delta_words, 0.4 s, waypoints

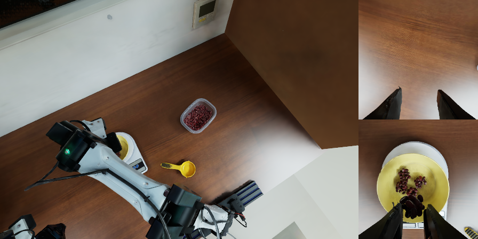R -259 579 79, -15 97 18, 89 6 44, 20. L -383 558 -185, -23 94 23, 71 0 70, 41. Camera 726, 0 95 30, 100 0 0

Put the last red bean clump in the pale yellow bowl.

R left 11 down 52 away 11 tipaway 1 tipright 2 close 2 L right 0 tipaway 0 close 1
